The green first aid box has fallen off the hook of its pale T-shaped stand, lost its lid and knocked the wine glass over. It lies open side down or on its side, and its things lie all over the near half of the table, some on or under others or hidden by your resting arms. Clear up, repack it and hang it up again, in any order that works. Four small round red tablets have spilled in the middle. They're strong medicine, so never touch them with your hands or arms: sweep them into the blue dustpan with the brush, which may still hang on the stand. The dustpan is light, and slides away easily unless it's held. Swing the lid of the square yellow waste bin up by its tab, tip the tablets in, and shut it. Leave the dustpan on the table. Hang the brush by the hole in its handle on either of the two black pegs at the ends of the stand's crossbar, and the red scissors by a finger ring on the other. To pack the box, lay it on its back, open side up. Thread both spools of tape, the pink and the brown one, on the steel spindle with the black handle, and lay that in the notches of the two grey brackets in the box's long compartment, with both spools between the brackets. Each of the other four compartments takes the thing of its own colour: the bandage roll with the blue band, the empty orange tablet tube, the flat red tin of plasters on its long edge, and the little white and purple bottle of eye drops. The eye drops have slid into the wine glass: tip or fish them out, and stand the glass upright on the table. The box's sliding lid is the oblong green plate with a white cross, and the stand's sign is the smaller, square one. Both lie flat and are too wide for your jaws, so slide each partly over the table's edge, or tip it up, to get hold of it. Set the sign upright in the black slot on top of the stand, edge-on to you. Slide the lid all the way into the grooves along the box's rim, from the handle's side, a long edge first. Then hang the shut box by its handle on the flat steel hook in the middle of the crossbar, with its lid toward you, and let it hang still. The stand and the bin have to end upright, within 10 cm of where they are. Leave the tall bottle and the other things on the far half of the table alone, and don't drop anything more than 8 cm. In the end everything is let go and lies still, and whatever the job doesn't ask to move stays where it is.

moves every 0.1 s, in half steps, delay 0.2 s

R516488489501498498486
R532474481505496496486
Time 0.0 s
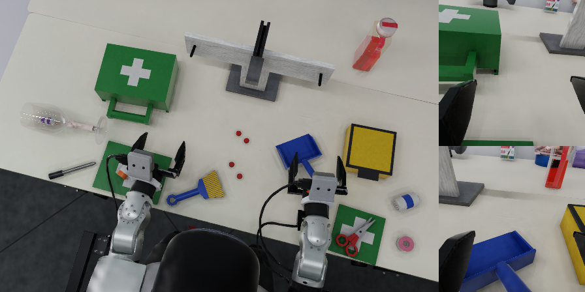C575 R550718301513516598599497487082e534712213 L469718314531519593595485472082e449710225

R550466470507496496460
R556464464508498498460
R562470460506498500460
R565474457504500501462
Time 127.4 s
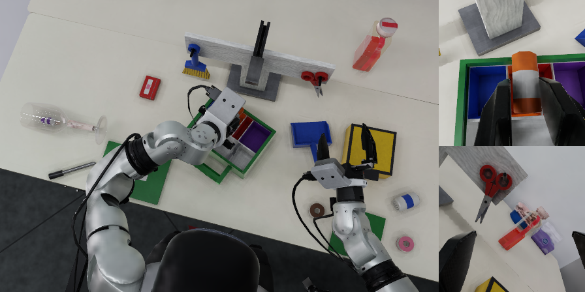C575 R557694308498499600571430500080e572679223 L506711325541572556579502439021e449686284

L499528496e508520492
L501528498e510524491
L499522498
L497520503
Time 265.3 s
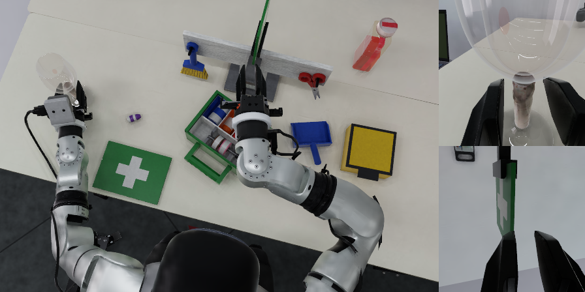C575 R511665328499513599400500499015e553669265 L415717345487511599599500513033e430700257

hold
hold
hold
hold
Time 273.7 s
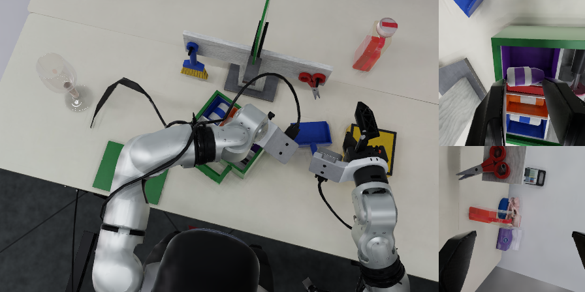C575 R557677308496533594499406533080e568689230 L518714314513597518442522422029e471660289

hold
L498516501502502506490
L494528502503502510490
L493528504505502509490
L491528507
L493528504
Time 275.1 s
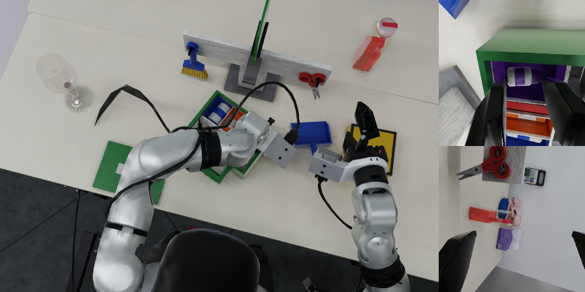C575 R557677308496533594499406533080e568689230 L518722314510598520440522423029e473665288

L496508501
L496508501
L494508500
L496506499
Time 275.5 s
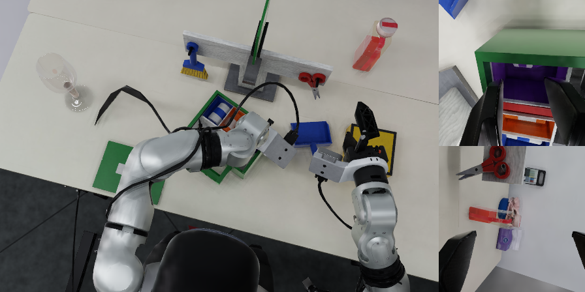C575 R557677308496533594499406533080e568689230 L518723314510598520440522423034e473665288

hold
hold
hold
hold
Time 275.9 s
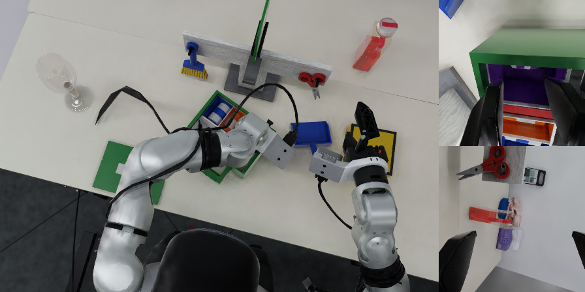C575 R557677308496533594499406533080e568689230 L517723314510598520440522423033e473664288

hold
L496470495
L495442489
L475426491498516499510
L459430495496530499510
L431452505498552501523
L420472504501568502518
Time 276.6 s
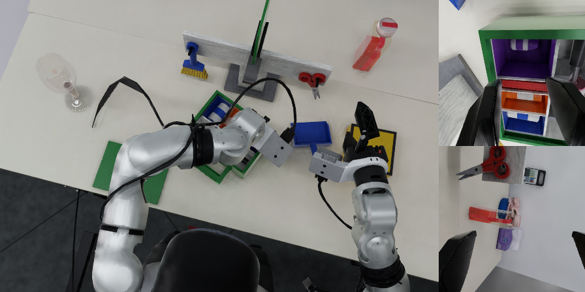C575 R557677308496533594499406533080e568689230 L511713315510597520437522426042e466659289

L402488505507576504510
L399496497510578506500
L393504488514578506500
L389510483515576508500
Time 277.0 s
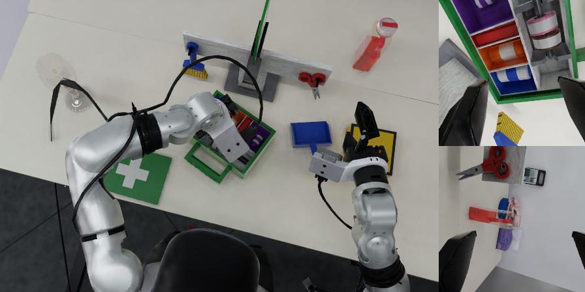C575 R557677308496533594499406533080e568689230 L494709318516597518413523455059e447655286

L383528476512574513500
L382542471509572518500
L387560473505562524500
L392568476500554529500
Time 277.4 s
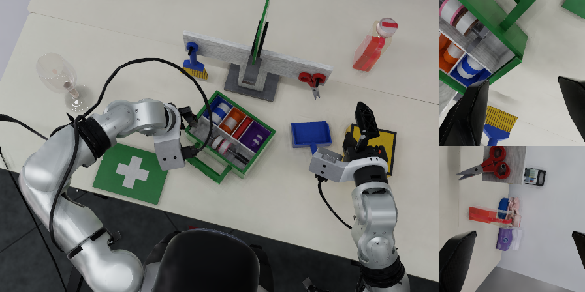C575 R557677308496533594499406533080e568689230 L472713315518597519402519497059e433655280

L412566483495542528500
L420558489495532526500
L455534496496518516500
L479514500498508507500
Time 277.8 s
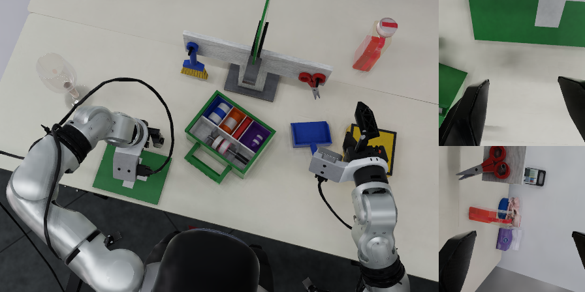C575 R557677308496533594499406533080e568689230 L454725311505599513403502526059e429658277

hold
hold
hold
hold
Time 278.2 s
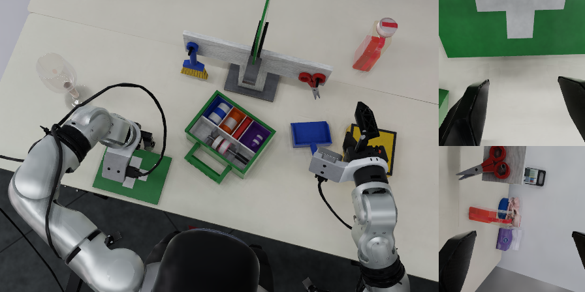C575 R557677308496533594499406533080e568689230 L452726312504599513404500528059e429659277

L503500497
hold
hold
hold
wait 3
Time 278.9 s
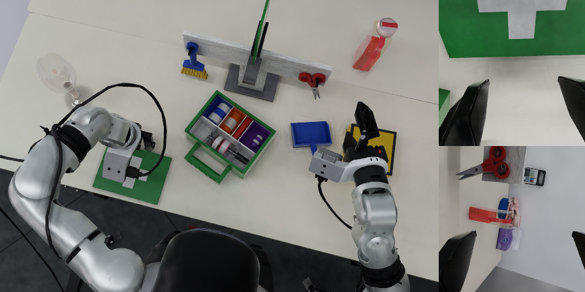C575 R557677308496533594499406533080e568689230 L453726311505599513404501528059e429659277

hold
L502516508
L502532514
L501542518
L498538523
L499530517
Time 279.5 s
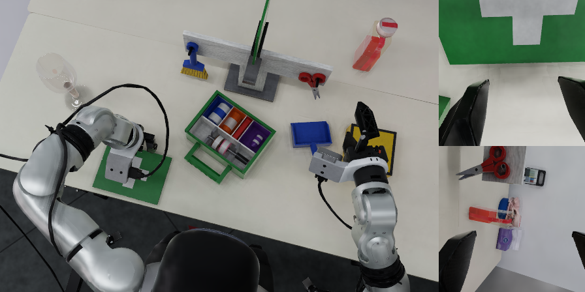C575 R557677308496533594499406533080e568689230 L454730312505599511404502528059e430661279

L496522509
L493514496
L490510486
L489508476
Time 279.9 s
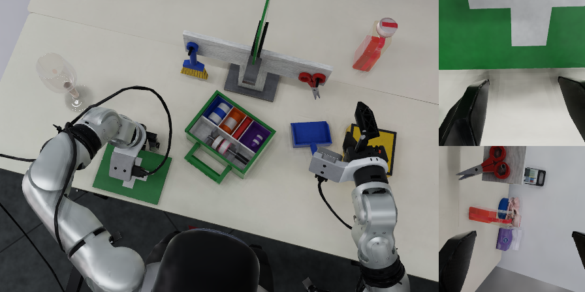C575 R557677308496533594499406533080e568689230 L454735313505599512404502527059e431663280

L488508470
L488508464
L487508460
L488508458
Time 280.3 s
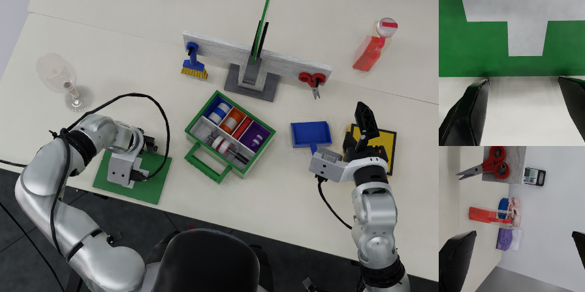C575 R557677308496533594499406533080e568689230 L452735311505599515404501527059e428663277

L490508457
L493508469
L494508471
L494506472
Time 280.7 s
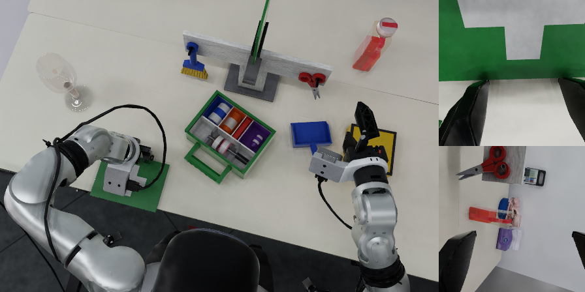C575 R557677308496533594499406533080e568689230 L451735306505599516404501527059e426662274

L491506469
L493508475
L494506477
L494506477
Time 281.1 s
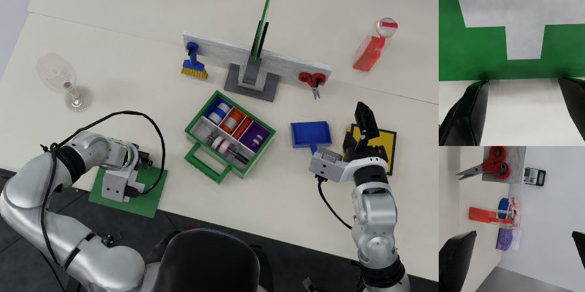C575 R557677308496533594499406533080e568689230 L450735303505599515404501527059e424661272

L492504473
L494504479
L496504485
L495506491
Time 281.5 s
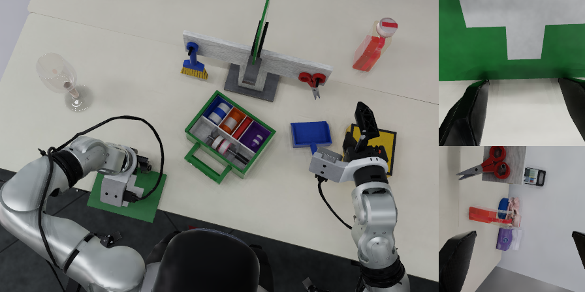C575 R557677308496533594499406533080e568689230 L450735300505599514404501527059e423661271

L496506493
L496504493
L494504493
L496504493
L496504495
L496504495
L496504495
L496504495
L498482499
L498462501
L510456485488484493495
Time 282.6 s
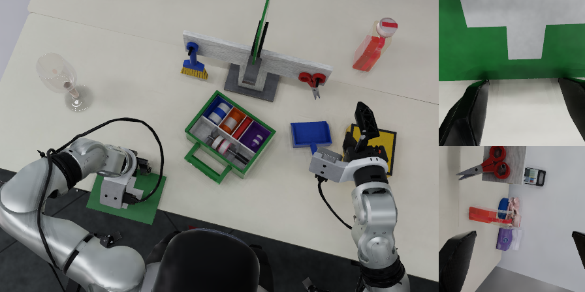C575 R557677308496533594499406533080e568689230 L449734300505599514404501527059e423660270

L526460474483466484495
L534472459471452477481
L539476454466446476483
L538482452462444475477
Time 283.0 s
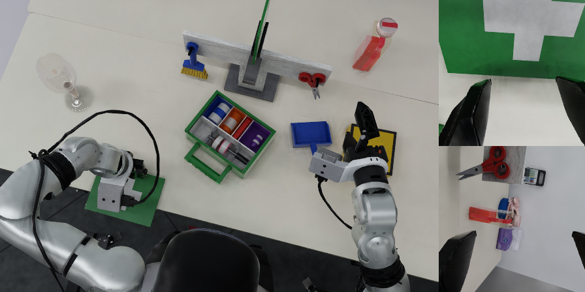C575 R557677308496533594499406533080e568689230 L450729293507600502401507512049e422658268

L534486449459442478485
L534490449455444479492
L532490452453444480500
L528492453453444480500
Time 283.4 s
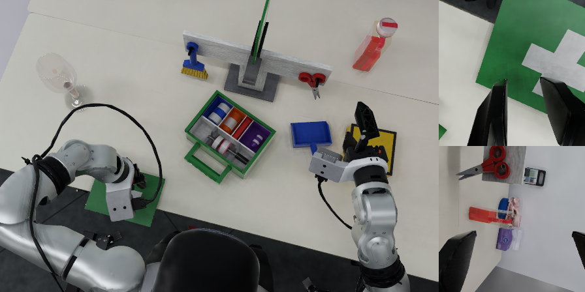C575 R557677308496533594499406533080e568689230 L455727284521596482404516476026e420658266

L525492456451444482500
L522492459452444484500
L520492461450444485500
L519490464450444485500
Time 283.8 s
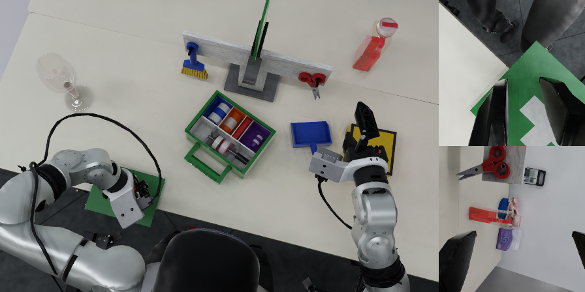C575 R557677308496533594499406533080e568689230 L459727274538585463419512443026e420659265

L517490464450446483500
L513490465450446483500
L509490466450446483500
L508488471450446483500
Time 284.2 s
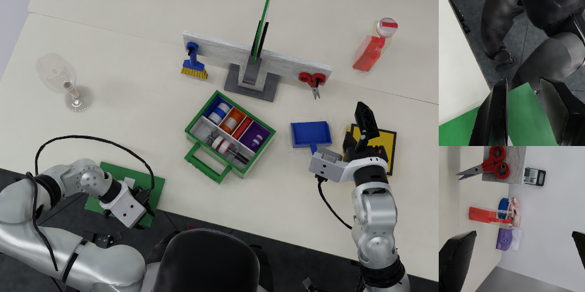C575 R557677308496533594499406533080e568689230 L461726265558568455441496419026e419661264

L506488471451446482500
L501488475454444484500
L497490476454444484500
L492492479454444486500
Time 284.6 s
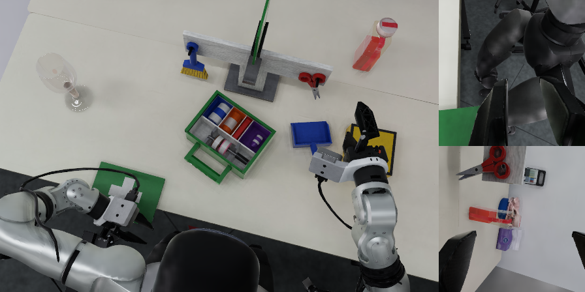C575 R557677308496533594499406533080e568689230 L462724259578548459468473409026e418663262

L491496482454442486500
L484500488457440489500
L481502493457440489500
L478506502460438490500
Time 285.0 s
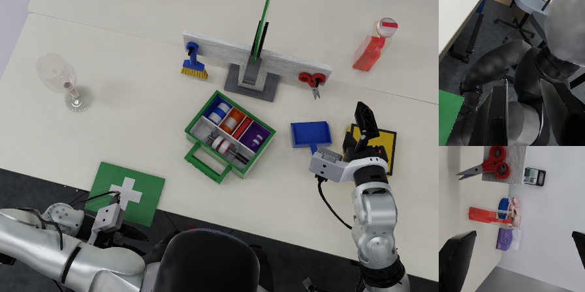C575 R557677308496533594499406533080e568689230 L461723255592530477495449414026e416667260

L475510509462438490500
L474514518462436490500
L471516523463436487500
L469518529462436484500
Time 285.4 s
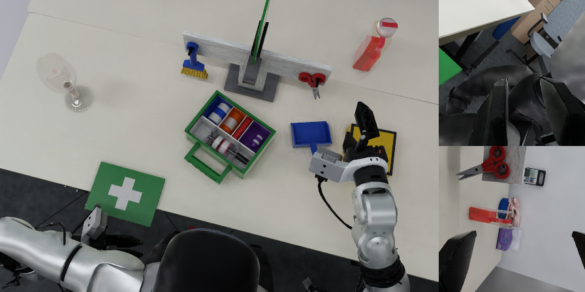C575 R557677308496533594499406533080e568689230 L458724255598520505518429432026e415672254

L471516537467438480500
L473514559476442473500
L472512562479442470500
L467514553479446469500
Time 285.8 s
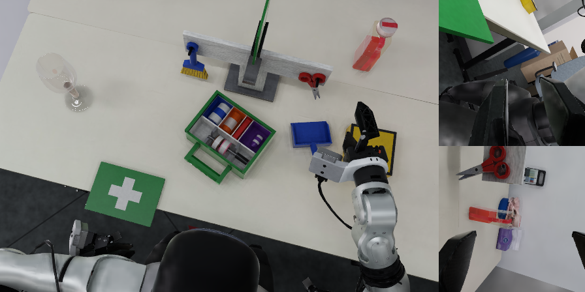C575 R557677308496533594499406533080e568689230 L452728258591516539531413462026e414676242

L464514543477448469500
L464514535477454469500
L464512527477458471500
L466512520482464472500
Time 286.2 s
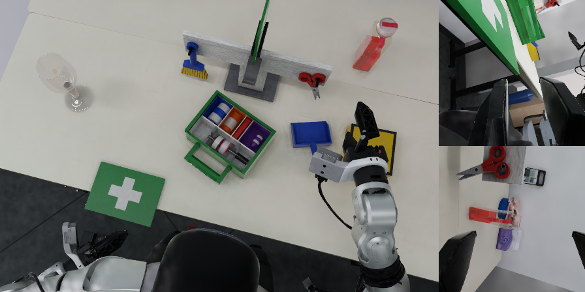C575 R557677308496533594499406533080e568689230 L447731265576507565523404483026e415681230

L467510515484466471500
L470510512484468473500
L471506514486468473500
L480504510491480482500
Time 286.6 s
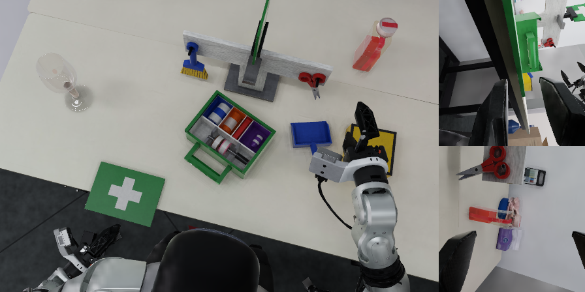C575 R557677308496533594499406533080e568689230 L442733269562502579509400496026e419686224

L488502501493490491500
L495500497
L497500497
hold
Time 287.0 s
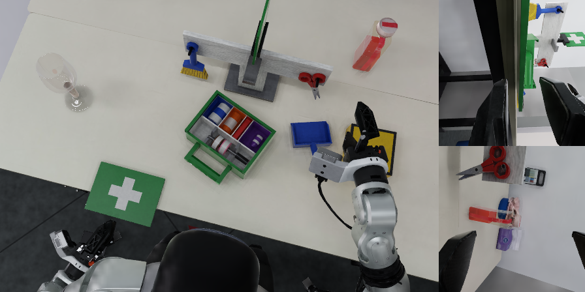C575 R557677308496533594499406533080e568689230 L440733270555500584502400499026e421688222

L499502496
hold
hold
hold
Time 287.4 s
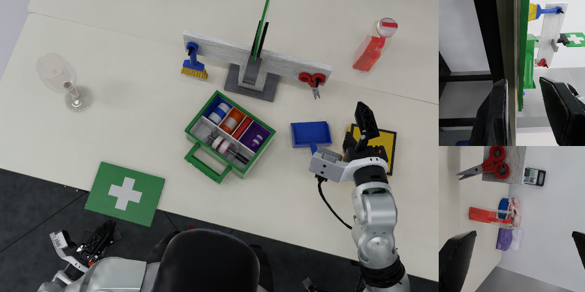C575 R557677308496533594499406533080e568689230 L440733270555501584502400500026e421688222

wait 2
L508500514
L513500525
L517498531
L512498522
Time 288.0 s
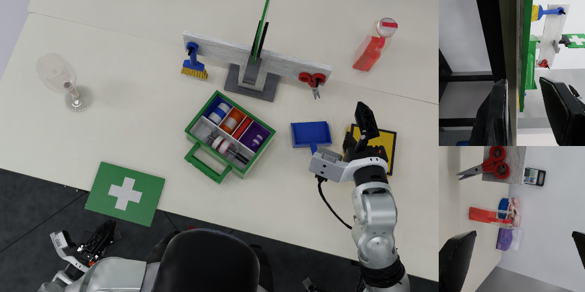C575 R557677308496533594499406533080e568689230 L441734272554502584502400501026e421688222

L512498520
L511498518e513512488
L514496519e517516485
L513496517
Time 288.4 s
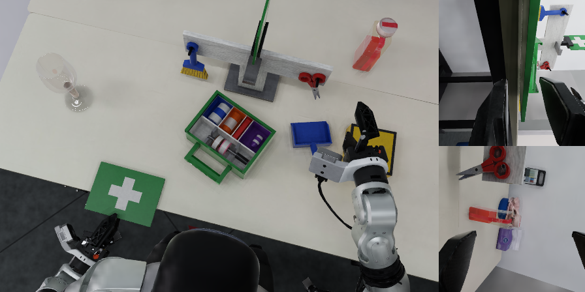C575 R557677308496533594499406533080e568689230 L442734275553502585502400501026e421689222

L510496514501506502500
L510498514
L513498515e514514492
L508496512502502501474e518516489
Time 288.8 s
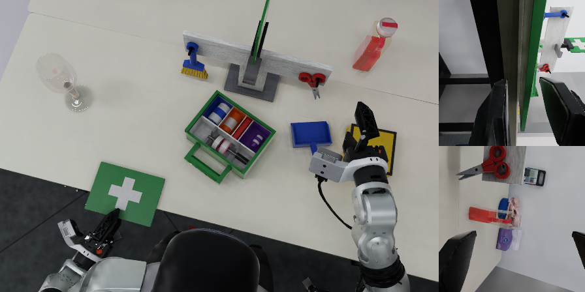C575 R557677308496533594499406533080e568689230 L444734277554502584501400502026e424691220

L507496509502502501474
L502494506503504503487
L503498503
L503498503
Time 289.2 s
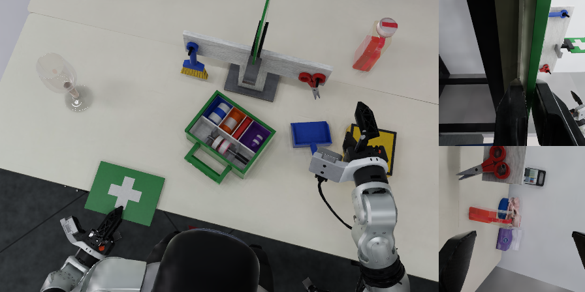C575 R557677308496533594499406533080e568689230 L444734278554502584501400501005e425692219

L503498503
L502498501
hold
hold
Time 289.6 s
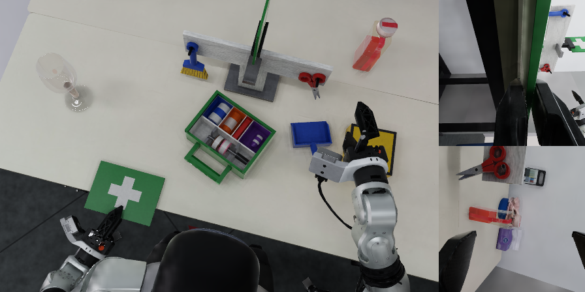C575 R557677308496533594499406533080e568689230 L444734278554502584502400501005e425692219

hold
hold
hold
R480524502491492519483 L508474500502504499496
R460550505480484539483 L516448498502506499496
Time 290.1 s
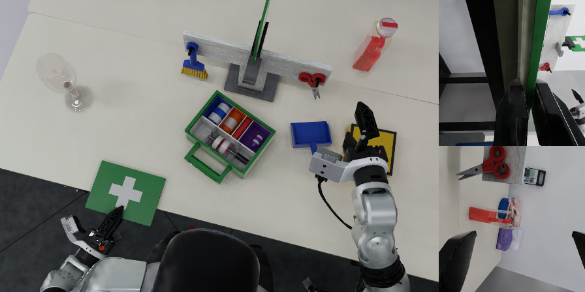C575 R557677308496533594499406533080e567689230 L445734278555502584502400501005e425691218

R441572504469480554476 L546436500502514501496
R432578502465480560484 L570436505504520501496e510482468
R429578497461482563491 L586442511507524502496e516498475
R426578494460482565500 L590444510505526505496
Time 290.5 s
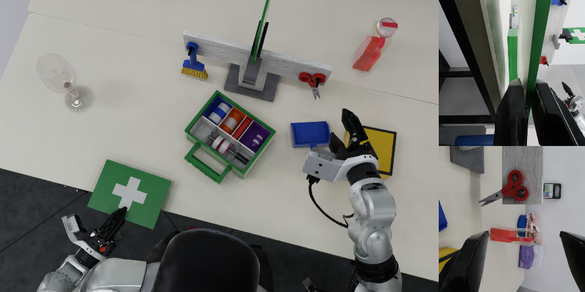C575 R548688309475544586524416550051e564694232 L453724278562502579503400500005e425687215

R424574488460486565500 L593454513504528505496
R423572484460488563500 L595458519505526503496
R422570480455492562500 L590478525501522496496
R421568478455494562500 L584494524498520492496e519552532
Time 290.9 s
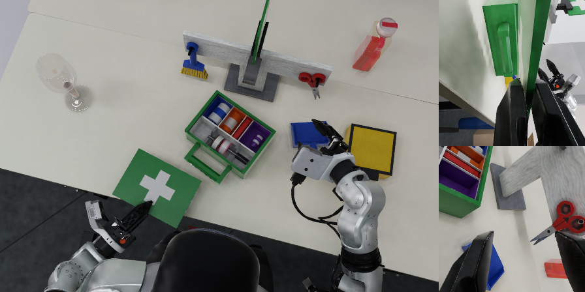C575 R538699307454548575545440566050e559699234 L467717280573503569507400497005e426689214

R423562478456496558500 L570510520492516492496e525552530
R425556475457496554500 L562516514490514493496
R433532477461498546500 L537516504491510496496
R440514477466498541500 L520508498495506495496
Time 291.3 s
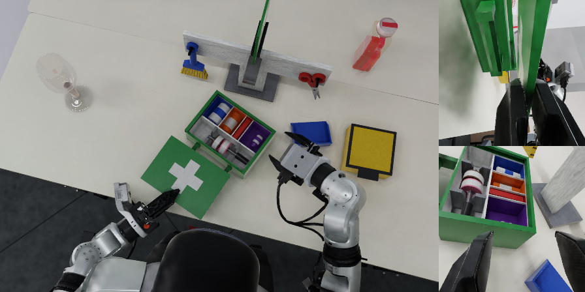C575 R526710305437546562559477577050e552704235 L479717285579501561503400498005e429696219

R460502484480498524500e493502506 L507502496
R475496491491496511500e501498504 L506498498e509506495
R484496496 L506496498e509506495
R485496498 L502496499
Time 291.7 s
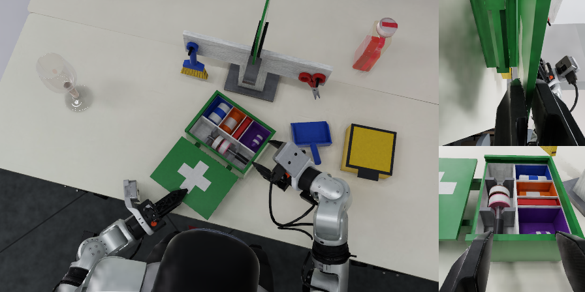C575 R520712302430544557563499578050e549706236 L481719285580502560502400500005e430698221

R487496497
R489496497 L502496501
R491496498 L502496501
R493496498
